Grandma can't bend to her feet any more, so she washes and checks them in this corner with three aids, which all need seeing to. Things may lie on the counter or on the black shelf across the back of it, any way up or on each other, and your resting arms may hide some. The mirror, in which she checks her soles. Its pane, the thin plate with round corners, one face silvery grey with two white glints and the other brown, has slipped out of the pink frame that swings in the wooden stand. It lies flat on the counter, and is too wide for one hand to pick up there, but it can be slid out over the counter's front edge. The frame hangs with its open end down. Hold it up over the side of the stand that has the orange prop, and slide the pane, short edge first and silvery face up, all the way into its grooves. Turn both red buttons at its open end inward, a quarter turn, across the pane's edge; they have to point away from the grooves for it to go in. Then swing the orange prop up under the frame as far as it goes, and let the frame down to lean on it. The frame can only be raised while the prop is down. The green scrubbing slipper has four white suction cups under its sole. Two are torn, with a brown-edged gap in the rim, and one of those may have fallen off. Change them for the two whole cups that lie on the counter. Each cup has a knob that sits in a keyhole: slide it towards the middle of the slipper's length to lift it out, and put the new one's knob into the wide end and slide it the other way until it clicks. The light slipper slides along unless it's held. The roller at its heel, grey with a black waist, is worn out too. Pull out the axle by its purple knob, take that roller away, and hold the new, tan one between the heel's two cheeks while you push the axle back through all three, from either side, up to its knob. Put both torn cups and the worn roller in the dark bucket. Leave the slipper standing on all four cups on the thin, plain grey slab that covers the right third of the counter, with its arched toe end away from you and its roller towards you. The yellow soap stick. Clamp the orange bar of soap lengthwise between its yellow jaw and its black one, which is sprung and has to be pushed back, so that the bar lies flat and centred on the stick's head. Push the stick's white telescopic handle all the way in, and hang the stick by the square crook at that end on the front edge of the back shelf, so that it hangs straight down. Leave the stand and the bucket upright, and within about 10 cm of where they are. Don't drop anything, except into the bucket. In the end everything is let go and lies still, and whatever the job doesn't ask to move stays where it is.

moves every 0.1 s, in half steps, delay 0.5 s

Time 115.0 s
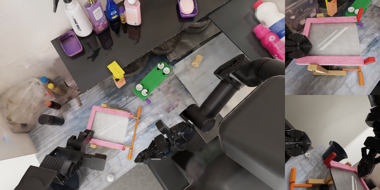C578 R492695216418524448470560574000e600649307 L441693250508591541482542411000e452590154

R480476518530512521500e496506491
R480472516527510520500e498504491
R483470515521510519500e498504491
R487474514516508513500e497504493
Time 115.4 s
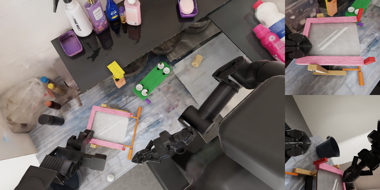C578 R488694218412525459468533589000e599650305 L441693250508591541482542411000e452590154

R490480508510506510500e499502496
R493484505505504507500e499502496
R498494500e498502498
R498496500
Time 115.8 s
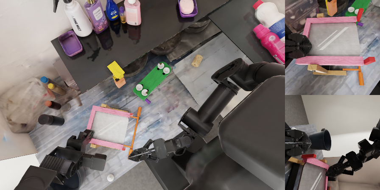C578 R484689223406518471472508596000e598651303 L441693250508591541482542411000e452590154

R498496498
R498496498
hold
hold
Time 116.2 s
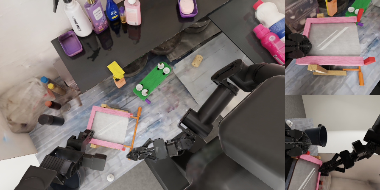C578 R483686225404514476475500597000e598651303 L441693250508591541482542411000e452590154

R489502502
R478508506
R473508511
R479502520502500502500
R484494525
R491496525
R497498526e517498506
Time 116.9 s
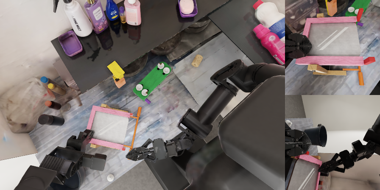C578 R482686225404514475475500597000e597651302 L441693250508591541482542411000e452590154

R502498531e521498506
R503500535
R504508531
R502512529
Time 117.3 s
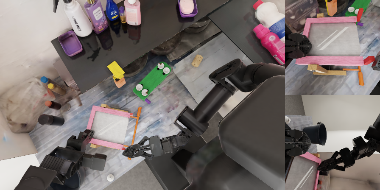C578 R478687227404513475475500597000e596651303 L441693250508591541482542411000e452590154

R502518529
R501524525
R500528520
R501530515
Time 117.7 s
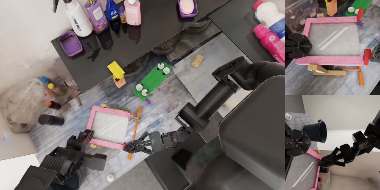C578 R479687232404513475475500597000e599650304 L441693250508591541482542411000e452590154

R501516506
R500508502
R500504502
R500504502
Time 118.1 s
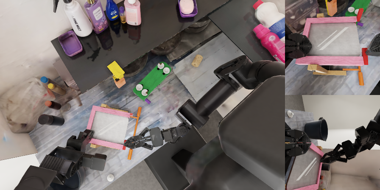C578 R479690237404513475475500597000e600650305 L441693250508591541482542411000e452590154

R529476508
R557448512
R545458520
R519484524
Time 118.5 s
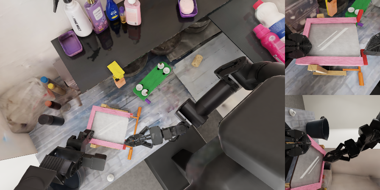C578 R479692238404513475475500597000e601650306 L441692250508591541482542411000e452590154

R506500532
R506498530
R504498531
R504498531
R503498533
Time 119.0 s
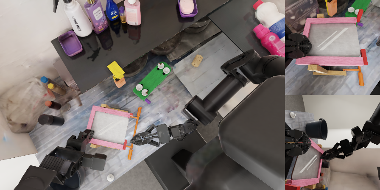C578 R487686241404513476475500597000e607647310 L441692250508591541482542411000e452590154

R503498525
R503498525
R504498527
R505498534
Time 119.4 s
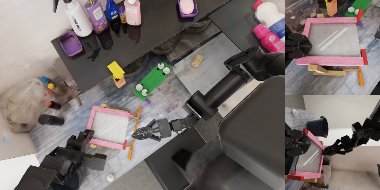C578 R488687246404514475475500597000e609645313 L441692250508591541482542411000e452590154

R505500534
R503500533
R503500533
R503500533
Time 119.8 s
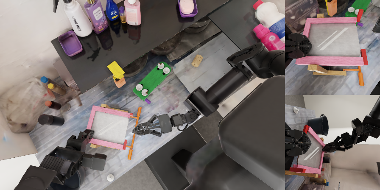C578 R489687251404513475475500597000e611643315 L441692250508591541482542411000e452590154

R503500525
R503500525
R504498527
R505500534
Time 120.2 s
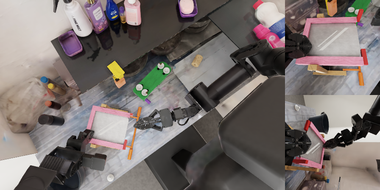C578 R490687257404513475475500597000e613641317 L441692250508591541482542411000e452590154

R505500534
R503500533
R503498533
R503498533
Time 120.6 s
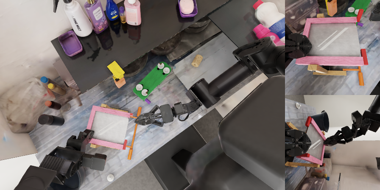C578 R491687262404513475475500597000e614639318 L441692250508591541482542411000e452590154

R503498525
R492500519
R480502516
R474500517
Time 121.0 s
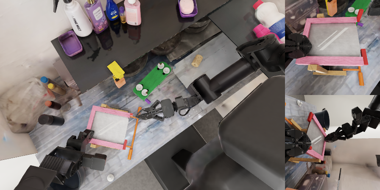C578 R492687268404513475475500597000e616638320 L441692250508591541482542411000e452590154

R475494503
R476490489
R482490486
R490492481
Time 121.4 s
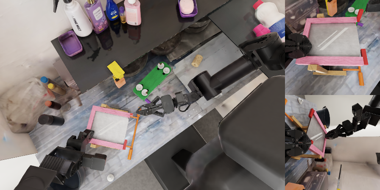C578 R491688272404514475475500597000e616637320 L441692250508591541482542411000e452590154

R493496476
R494496468
R497504467
R497514467
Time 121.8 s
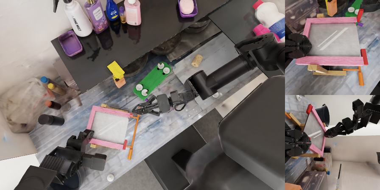C578 R487688272404514476475500597000e613638320 L441692250508591541482542411000e452590154

R498520471
R499524477
R500526482
R499528484
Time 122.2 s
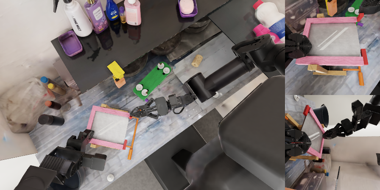C578 R485687269404513476476499597000e611639319 L441692250508591541482542411000e452590154

R500518490
R503508495
R504506499
R504506499
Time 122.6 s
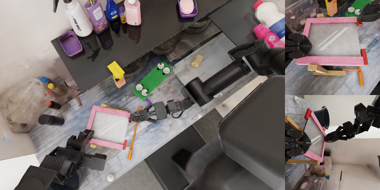C578 R484690264404513476475499597000e609642317 L441692250508591541482542411000e452590154

R530478494
R555448489
R551442488500500500534
R536456493500500502534
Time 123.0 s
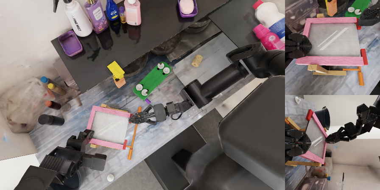C578 R484692263404512476475499597000e609643315 L441692250508591541482542411000e452590154

R517478495500500502528
R506492499500500500511
hold
hold
hold
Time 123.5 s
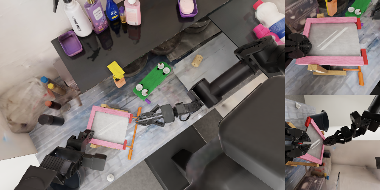C578 R492685261404513476476499597014e615639319 L441692250508591541482542411000e452590154

hold
hold
hold
R500502492502496500500e498500500
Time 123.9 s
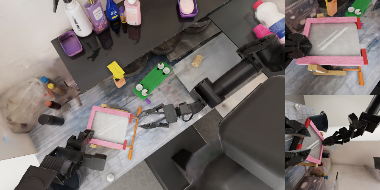C578 R494683261404513476476499597033e617637320 L441692250508591541482542411000e452590154

R502508470512484500500e496502499
R508518444524472501500e492502500
R510530431535462501500e488504500
R517548428545454499500e484504499
R520570445554452495500e482504498
R520590472561454490500e482504500
R514600509566460489500e480504500
R508600549566468485500e480504498
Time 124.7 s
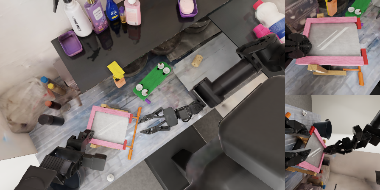C578 R496687252409517463461487591033e616638320 L441693250508591541482542411000e452590154

R498592585567478481500e480504498
R489572612563488481500e480504498
R483548619557496483500e482504498
R479528620550504488500e484502499
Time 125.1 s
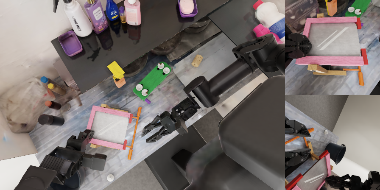C578 R501704243427542446432459560033e613638319 L441693250508591541482542411000e452590154

R482510605539508490500e486502499
R486498579526508491500e490502500
R488494547515506497500e492502498
R492494517506502499500e496500499
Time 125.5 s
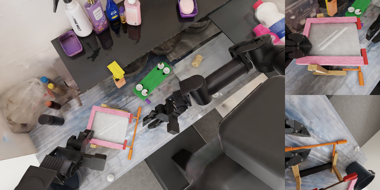C578 R502724265444577468417449523033e609639319 L441693250508591541482542411000e452590154

R498498502
R496498499
R496498501
R496498499
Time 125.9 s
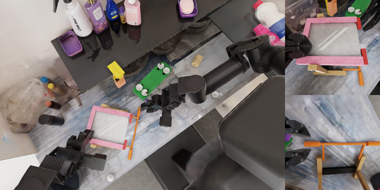C578 R500726281448585487415450517033e607639319 L441693250508591541482542411000e452590154

R496498499
R496498501
R496498501
hold
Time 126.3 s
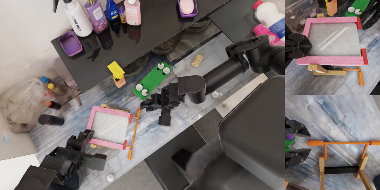C578 R500726282449585489415451516033e607640319 L441693250508591541482542411000e452590154

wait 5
R494512499e495504495
R480540498e477514485
R470562496e464522476
R477556493e468520477
R491528494e486510487
R501508496
hold
hold
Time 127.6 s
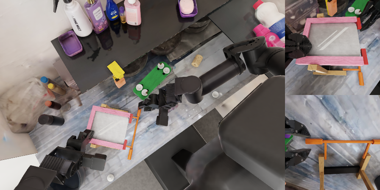C578 R496730282448585489415450516033e604641318 L441693250508591541482542411000e452590154

hold
hold
hold
hold
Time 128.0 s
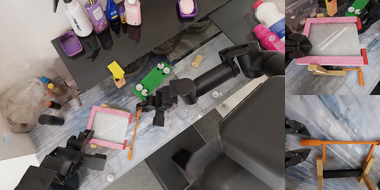C578 R494735282448585489415450516033e600643315 L441693250508591541482542411000e452590154

hold
R496504499500502502486
R494508499500502502486
R496508497500500500470
R500504498500500498477
R500502500500500498481
R500502498500500500481
R500502498500500500481
R496482499500500502490
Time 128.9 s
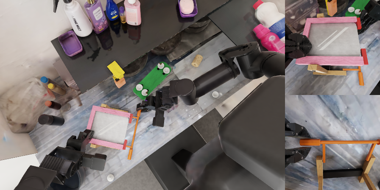C578 R494736281448584489415450517021e600644314 L441693250508591541482542411000e452590154

R494462501501500504490
R485450501
R481448502501500506490
R473450504500500508490
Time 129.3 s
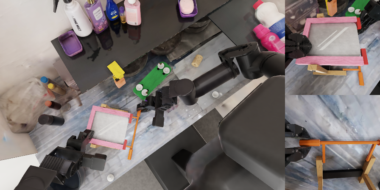C578 R494736281448585489415450517019e600644314 L441693250508591541482542411000e452590154

R466454505501500506490
R460460508501500506490
R451460508502500509490
R455472509501500506490
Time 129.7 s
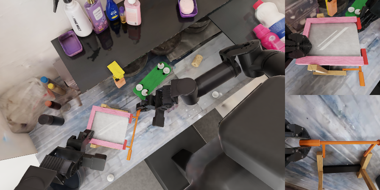C578 R493730282446584490416448516020e601642316 L441693250508591541482542411000e452590154

R464484507501500504490
R470490506
R479492504
R479496504500500502490
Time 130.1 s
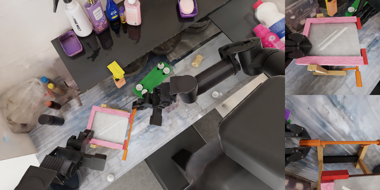C578 R487721283443581490418445516020e599641317 L441693250508591541482542411000e452590154

R473498504501500504490
R470498506
R476500505
R476502505500500502490
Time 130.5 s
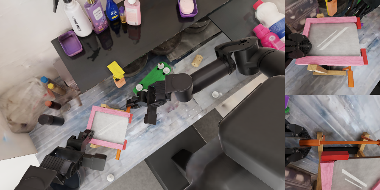C578 R480718284440580490420442516019e595641317 L441693250508591541482542411000e452590154

R473504504
R472506506501500504490
R476506505
R489502502500500500517
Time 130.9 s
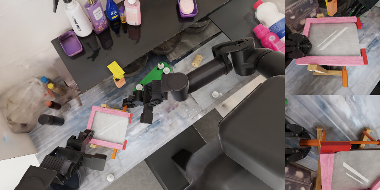C578 R475717285439579491421440515020e592641316 L441693250508591541482542411000e452590154

R496500501500500500517
R498500500500502500515
R498500500500500500507
hold
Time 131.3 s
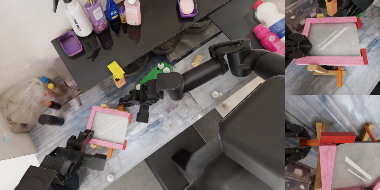C578 R469718286437577491423439515020e588641315 L441693250508591541482542411000e452590154

hold
hold
hold
R516476501
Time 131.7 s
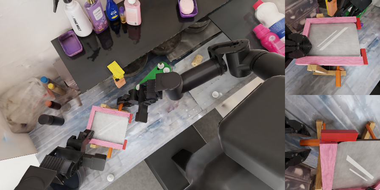C578 R469718286437577491423438515034e588641315 L441693250508591541482542411000e452590154

R536456505
R533426509500502500540
R523410507500502500540
R506434501501500504540
R501476504502500502540
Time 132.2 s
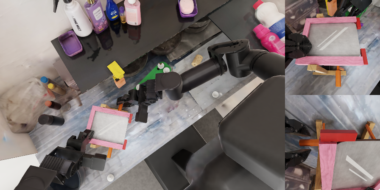C578 R469718286437577491422439515035e588640316 L441693250508591541482542411000e452590154

R504502503500500500529
R502502502500500500519
R502502502500500500508
hold
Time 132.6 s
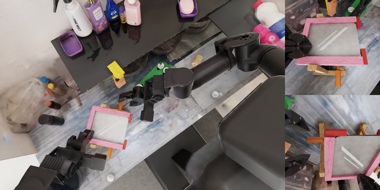C578 R475704286437577491422439515068e594638320 L441693250508591541482542411000e452590154

hold
hold
R499498506504500501500e500498502
R490492516512496509500e498490508
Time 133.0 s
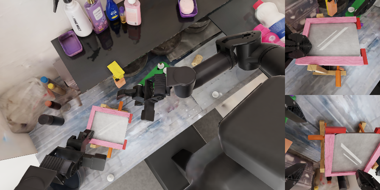C578 R475703287437577491423438515103e595637321 L441693250508591541482542411000e452590154

R481480531525490517500e498480518
R477470542536484524500e501470527
R472458545544476532500e501460533
R475448542550468537500e504450538
R485444532553462538500e508442540
